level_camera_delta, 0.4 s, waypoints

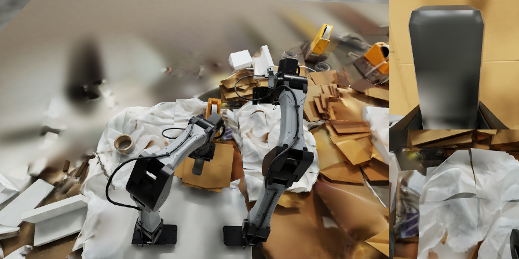R 314 637 577, 2 85 52, 100 -1 -2, 98. L 43 777 372, 1 100 6, 97 0 -23, 40. Camera 916, 2 83 55, 100 -2 0

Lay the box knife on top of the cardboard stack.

R500499500500500501500 L550500501501502500493
